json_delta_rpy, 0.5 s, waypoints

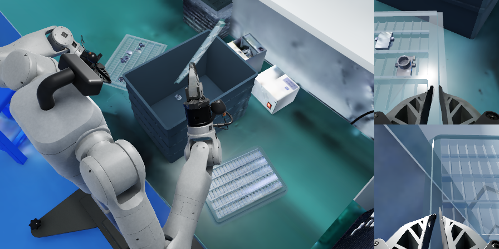R 335 -104 490, 33 60 73, 62 44 -65, 9. L 262 341 80, 33 -63 -70, -89 -46 -1, 10. Camera -59 -522 1135, 35 38 -86, 75 -67 0

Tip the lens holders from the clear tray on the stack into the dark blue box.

{"right": {"position": {"x": -47.3, "y": -9.6, "z": -0.9}, "rotation": {"roll": -14.5, "pitch": -23.0, "yaw": -3.9}, "grip": 0.00}, "left": {"position": {"x": 98.0, "y": -28.0, "z": 113.9}, "rotation": {"roll": -8.5, "pitch": -6.3, "yaw": 18.3}, "grip": 0.00}}
